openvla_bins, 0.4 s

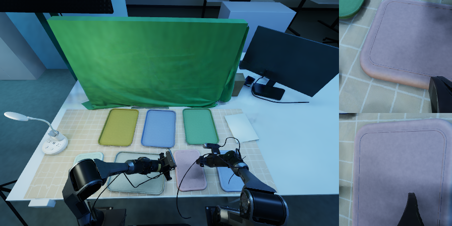R 189 278 822, -40 33 86, 92 15 37, 58. L 26 297 808, 66 26 70, 31 75 -58, 0. Camera 870, 2 -63 -78

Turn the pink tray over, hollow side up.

128 128 128 128 128 128 147 127 129 128 128 128 129 0
